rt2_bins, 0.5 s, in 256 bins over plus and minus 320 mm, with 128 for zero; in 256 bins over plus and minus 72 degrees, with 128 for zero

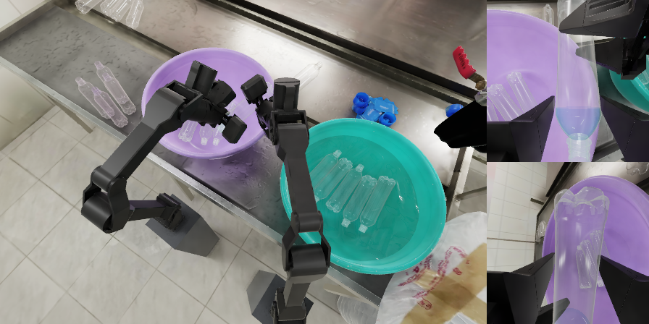R 409 182 278, 42 76 -50, 0 -55 -84, 49. L 328 201 265, 61 -24 -75, -23 -96 12, 55. Camera 21 -53 840, 34 23 -91, 59 -81 1

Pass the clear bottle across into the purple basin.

0 128 128 128 128 128 128 125 128 128 128 128 128 128 132
